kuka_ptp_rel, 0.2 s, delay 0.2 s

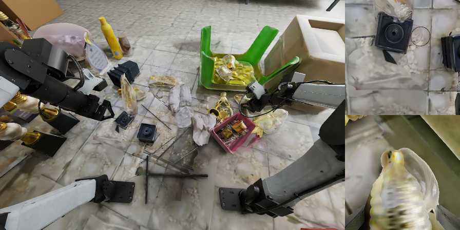R joints -23 117 76 -25 -29 -66, 448 -375 30, 51 30 -80, 70 -70 18, 61. L joints 9 76 77 -78 6 23, 255 291 198, 24 -7 -97, -26 -97 1, 97. Camera 53 4 541, 50 5 -87, 5 -100 -2

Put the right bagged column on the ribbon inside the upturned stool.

R: PTP_REL {A1 -0.58, A2 -2.31, A3 2.52, A4 -5.37, A5 -0.25, A6 -0.69}
R: GRIP(56.0)
L: GRIP(98.2)
